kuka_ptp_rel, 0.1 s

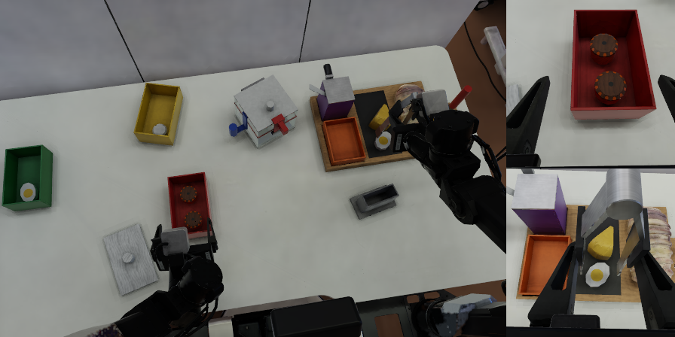R joints 9 89 -54 -4 -6 4, 393 -287 175, 85 1 -53, 2 -100 2, 46. L joints -57 86 -20 -27 50 -32, 252 179 85, 89 -1 -45, 0 -100 1, 96. Camera 71 65 922, 32 -5 -95, -15 -99 0

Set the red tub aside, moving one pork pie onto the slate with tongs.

R: GRIP(43.3)
L: PTP_REL {A1 -0.47, A2 0.52, A3 -0.52, A4 0.40, A5 0.37, A6 -0.50}
L: GRIP(96.9)
